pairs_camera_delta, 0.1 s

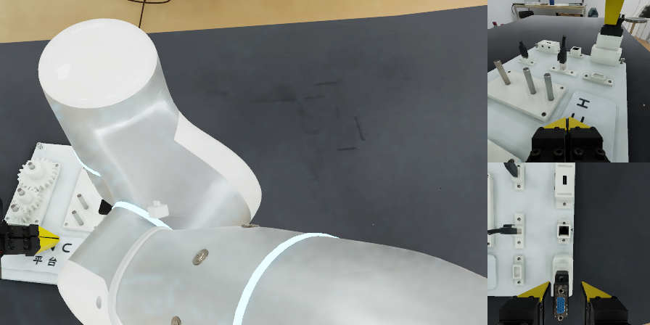R -118 110 710, 1 53 84, 99 8 -7, 30. L -310 127 788, 72 16 68, 29 81 -50, 0. Camera 762, 0 -53 -85

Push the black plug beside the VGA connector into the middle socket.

R: position x=-21 y=-40 z=-2 rotation rx=+0.5 ry=-0.9 rz=+0.8 | L: position x=-1 y=+3 z=+2 rotation rx=-0.3 ry=+0.0 rz=-0.1
